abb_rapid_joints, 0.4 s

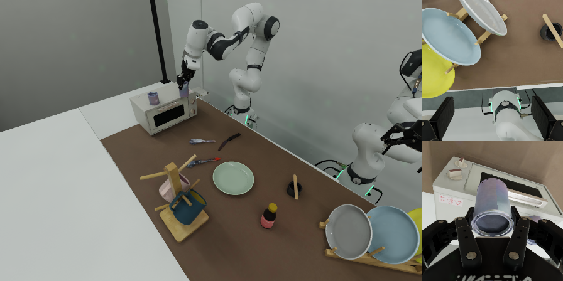R joints -4 -29 1 -132 -21 111 -103, 434 -503 294, 11 -35 -93, 95 30 0, 56. L joints 1 -46 2 -130 1 86 11, 297 458 351, 0 0 -100, -8 -100 0, 87. Camera 993 370 787, -49 -56 -66, -75 66 0
T_ROB_R: MoveAbsJ [-3.9,-28.8,1.4,-132.4,-20.6,110.5,-102.9], vmax, fine, tool0;
T_ROB_R: g_MoveTo 56.5;
T_ROB_L: MoveAbsJ [1.0,-46.0,2.2,-130.2,1.0,85.6,11.4], vmax, fine, tool0;
T_ROB_L: g_MoveTo 87.1;

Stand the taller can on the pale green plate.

T_ROB_R: MoveAbsJ [6.9,-28.4,6.0,-137.3,-16.7,117.8,-109.1], vmax, fine, tool0;
T_ROB_R: g_MoveTo 16.3;
